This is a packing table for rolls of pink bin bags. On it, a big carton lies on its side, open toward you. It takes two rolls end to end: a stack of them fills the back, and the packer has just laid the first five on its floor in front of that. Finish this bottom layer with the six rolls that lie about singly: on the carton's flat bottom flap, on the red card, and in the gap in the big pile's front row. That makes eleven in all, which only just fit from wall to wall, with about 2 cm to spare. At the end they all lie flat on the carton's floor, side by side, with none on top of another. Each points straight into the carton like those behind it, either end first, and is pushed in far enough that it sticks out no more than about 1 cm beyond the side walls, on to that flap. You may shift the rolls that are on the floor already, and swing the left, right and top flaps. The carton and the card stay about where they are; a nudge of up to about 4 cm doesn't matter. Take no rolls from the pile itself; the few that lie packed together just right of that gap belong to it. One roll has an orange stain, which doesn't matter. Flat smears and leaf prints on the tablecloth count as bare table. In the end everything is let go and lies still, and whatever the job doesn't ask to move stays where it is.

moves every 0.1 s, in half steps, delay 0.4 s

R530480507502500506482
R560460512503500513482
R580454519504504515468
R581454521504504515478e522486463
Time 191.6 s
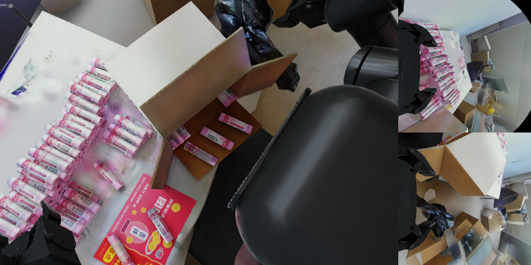C580 R545670363446583514522498598105e618651296 L397669234448556564578500563105e492667173

R581454521504504515468e528480471
R585452523505504514478
R554472514503504508487
R519492508e509492496
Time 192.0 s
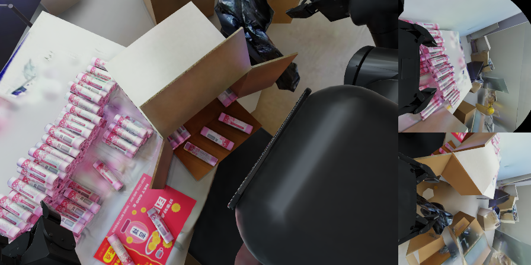C580 R555663365438577514520498598077e619651289 L397669234448556564578500563105e492667173

Re507494500
hold
hold
hold
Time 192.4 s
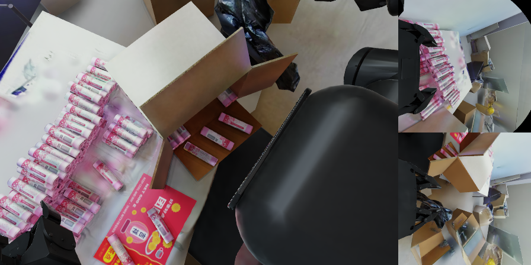C580 R567656368433572517522497598051e622649285 L397669234448556564578500563105e492667173

hold
hold
R502504499e503498498
R501520492500500493500e510490487
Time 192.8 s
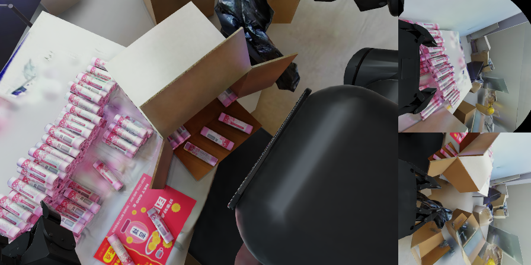C580 R568656368433572517522498598051e623648285 L397669234448556564578500563105e492667173

R501544482499500486500e521482474
R501566469498500481500e528472461
R508582454497498477500e534460449
R511592439498496474500e541448441
R516596422497498472500e541436436
R522594407495498474500e542424433
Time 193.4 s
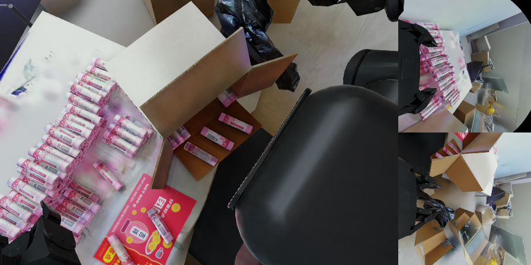C580 R568661366438576519522494597051e626645282 L397669234448556564578500563105e492667173

R527586397496498475500e539414432
R531576388496498478500e532406433
R531562383494500482500e525402438
R534548386495504484500e517398444
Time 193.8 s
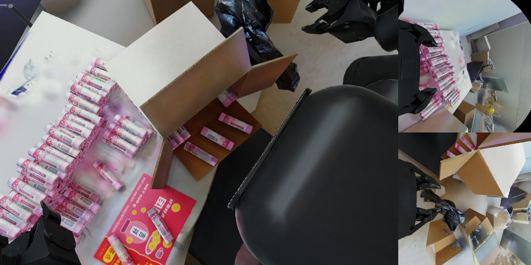C580 R570678356452586520521489597051e633635271 L397669234448556564578500563105e492667173

R533534392496506485500e511400451
R530520401496506488500e503406458
R527510414496506491500e499416466
R523504432497508492500e495430474
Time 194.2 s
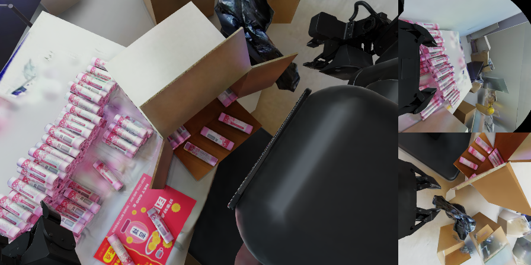C580 R576692337466591521520485597051e639617258 L397669234448556564578500563105e492667173

R518500448498506494500e495448481
R510500467e496468488
R505500484e498488494
R501500494
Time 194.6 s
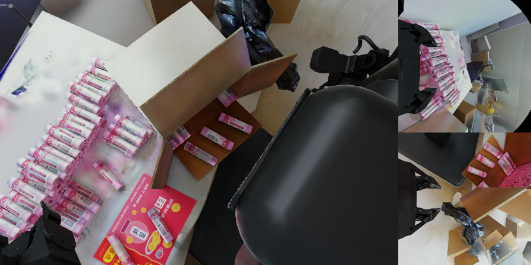C580 R581695320474594523523483596051e640600250 L397669234448556564578500563105e492667173

hold
hold
hold
R493506498500502503500e501508502
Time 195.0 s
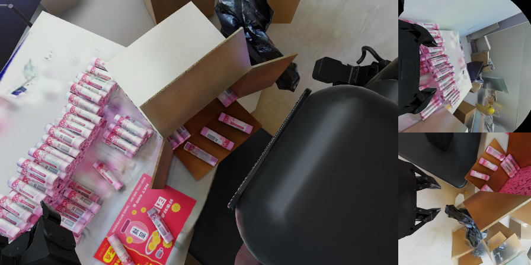C580 R583695315476594523524483595051e639594248 L397669234448556564578500563105e492667173

R472518496500504510500e504522509
R441534492499504518500e508540524
R412546484498504527500e511558537
R393554476496506531500e511570547
R384558468494508532500e508578557
R380556461493508530500e503582566
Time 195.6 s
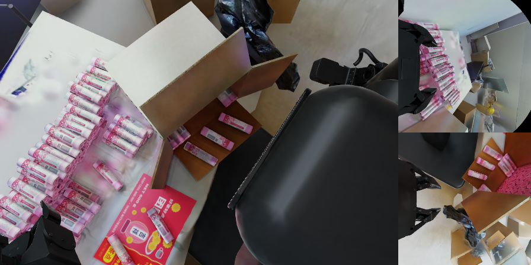C580 R579697315472593524527484595051e640597250 L397669234448556564578500563105e492667173

R388556452492506526500e496582571
R400554448492506519500e489578574
R420552448491506512500e484572575
R436548453493504508500e482562572
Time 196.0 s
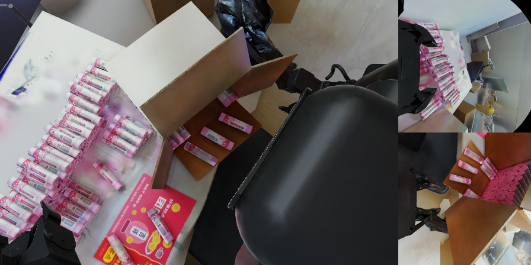C580 R558707310455586525536491593051e642610259 L397669234448556564578500563105e492667173

R457546460497502502500e480550566
R476540468499502498500e483538556
R487530477498500497500e486526544
R495518486e489516526
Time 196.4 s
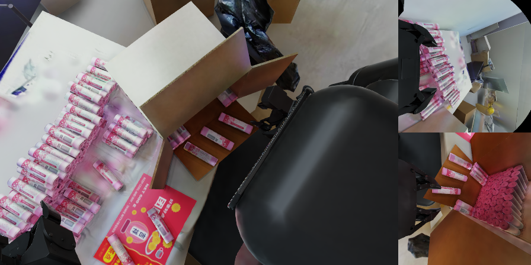C580 R541718302447581525542500591051e640624274 L397669234448556564578500563105e492667173

R496508495e496506511
R499504498
hold
hold
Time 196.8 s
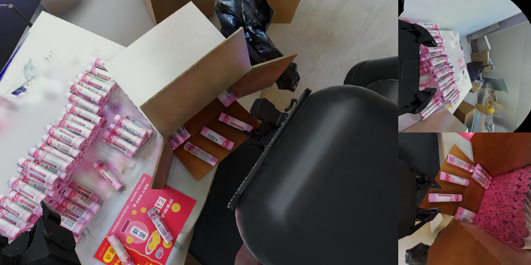C580 R536725296448582525544500590051e637631284 L397669234448556564578500563105e492667173

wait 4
R502512499500502500495
R503524500500500500495
R503530500
R500530503
R498530501
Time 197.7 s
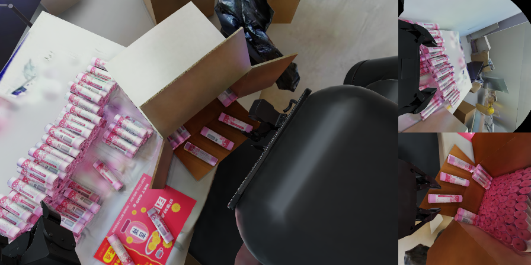C580 R536726296448582525544500590050e636632285 L397669234448556564578500563105e492667173

R500524500
R499512498500500500463
R499502498500500500463
R497498500500500500475
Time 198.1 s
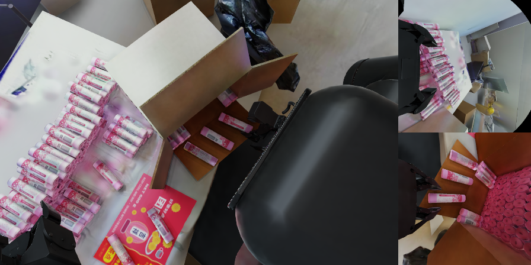C580 R536732296448582525544500590046e635635284 L397669234448556564578500563105e492667173

R500500500500500500491
R498500501500500500491
R498500501500500500491
R491468502500506500490
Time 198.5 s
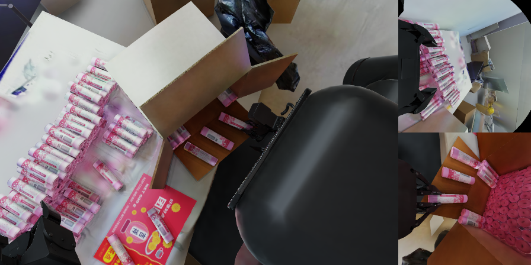C580 R537734296448582525544500590019e634636284 L397669234448556564578500563105e492667173

R484436505500514500490
R469440509500524503490
R464462512501530502490
R459472512500532500490
R454472510500534503490
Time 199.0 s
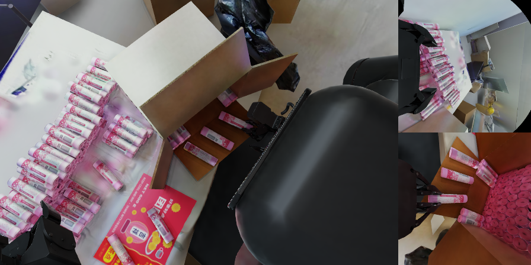C580 R536730296450583526546500589019e634636282 L397669234448556564578500563105e492667173

R453472511498534504490
R456472508498532504490e458540472
R470480507500518503490e476524498
R484494499
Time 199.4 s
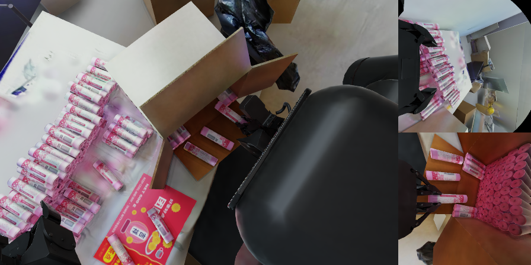C580 R530723299458582537565499576019e630640273 L397669234448556564578500563105e492667173

R497500500
hold
hold
R495510504
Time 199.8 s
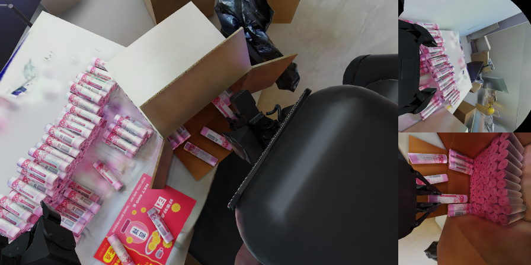C580 R523718301463582544577500564019e624646267 L397669234448556564578500563105e492667173

R493522508
R491526512
R493526513e492514539
R491526514e492514546
R491528512
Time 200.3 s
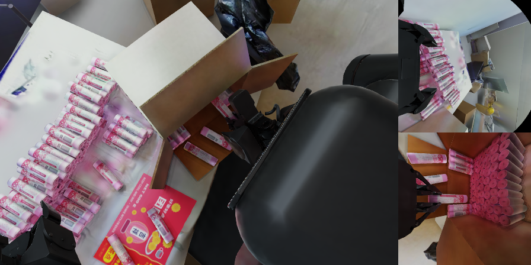C580 R522720301463582543577500564019e623647268 L397669234448556564578500563105e492667173

R492526509
R490524510
R489524511e488514527
R488524514e486514531
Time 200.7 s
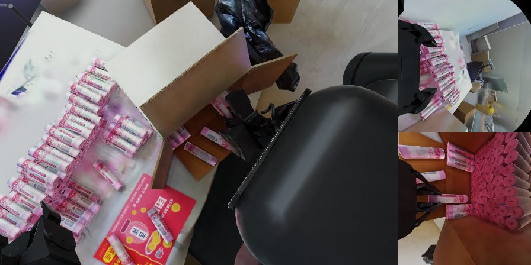C580 R521725303463582544577500564019e622649273 L397669234448556564578500563105e492667173

R488526514
R493514508
R497504502500500500514
R498502501500500500505
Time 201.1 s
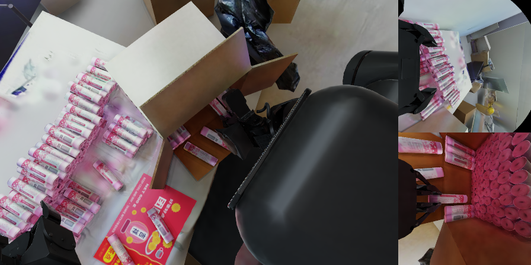C580 R519730305464582544577500564019e619652276 L397669234448556564578500563105e492667173

R500502500500500500515e502500519
R502502499500500500512e501500522
R524478472
R546456445500500500496
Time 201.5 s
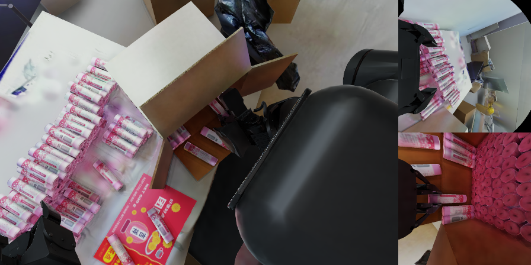C580 R518733307464582544577500564024e618653278 L397669234448556564578500563105e492667173

R536482452497500500478
R517516477497500500479
R506524498500500500488
R496522505500500500490
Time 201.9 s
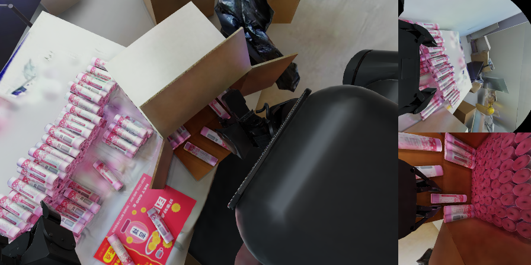C580 R520730304463582545577500564036e620652279 L397669234448556564578500563105e492667173

R488518514502500499492
R488510514500502500495
R488504517
R484502522e489510526
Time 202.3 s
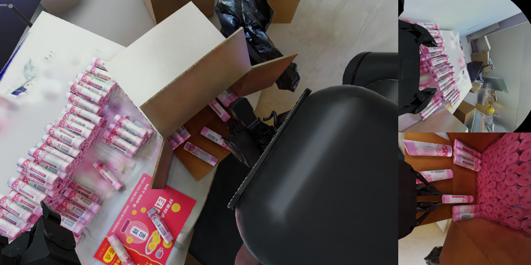C580 R524731300463582543577501564014e623649277 L397669234448556564578500563105e492667173

R481500527e486512528
R487498520
R489498519
R487500523
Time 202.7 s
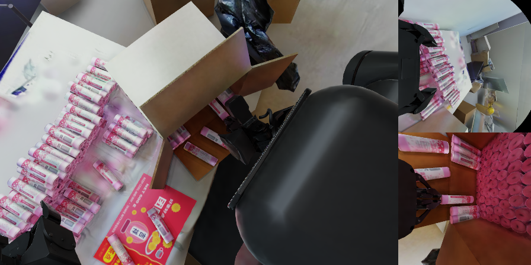C580 R521733302464583543577501564006e620651278 L397669234448556564578500563105e492667173

R482500529
R489500521
R507480482503494500522
R523460447502486499522
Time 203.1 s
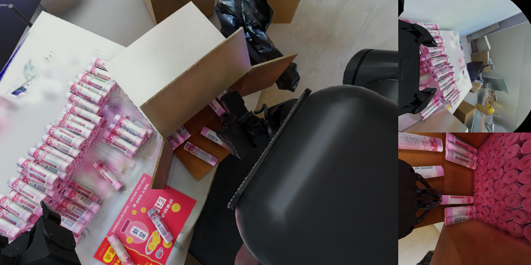C580 R518733305463583543577501564006e618653281 L397669234448556564578500563105e492667173

R523454425499478498537
R514454423498472501527
R506474452498484501516
R505492484
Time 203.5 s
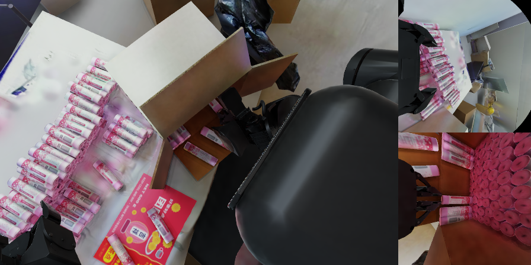C580 R517730306462582543575500566018e618653283 L397669234448556564578500563105e492667173

hold
hold
hold
hold
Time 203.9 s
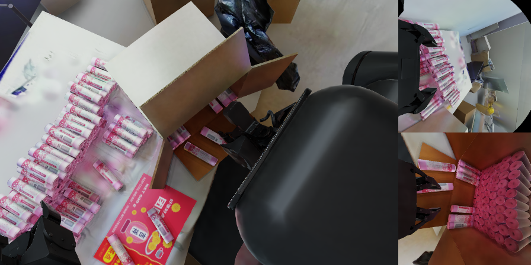C580 R519723294456582537566501576049e624648285 L397669234448556564578500563105e492667173

hold
hold
hold
hold
R499504476500488500500e500500507
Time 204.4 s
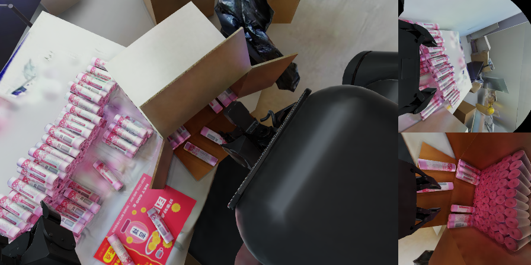C580 R520723294457582537566500575050e624648285 L397669234448556564578500563105e492667173

R502508430500470500500e503496518
R508510418499468498500e505494519
R508508451499482498500e502498509
R503502488
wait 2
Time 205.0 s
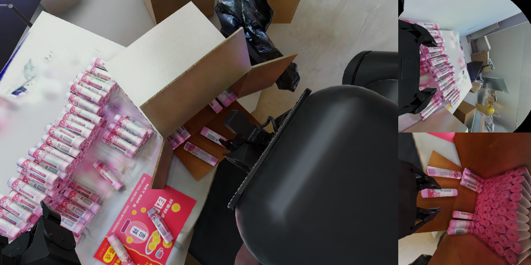C580 R520724286452582532556501583050e624647287 L397669234448556564578500563105e492667173

hold
R500514500
R500526500
R500530500
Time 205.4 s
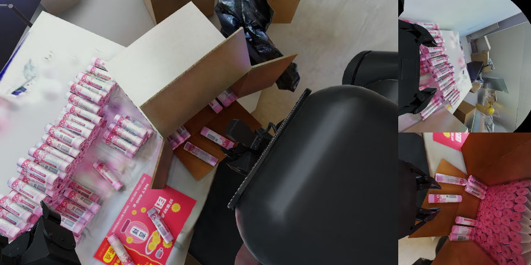C580 R520724282451582529552501586050e624647288 L397669234448556564578500563105e492667173

R500530500
R498530501
R500528503
R498516501500498500460
R500506500500498500460
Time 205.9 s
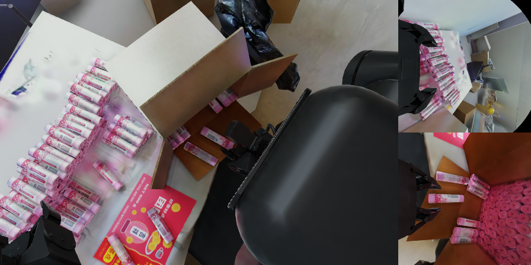C580 R520729282451582529551500586050e624648288 L397669234448556564578500563105e492667173

R498500501500500500471
R498500501502500499489
R500500500500500500490
R498500501500500500490
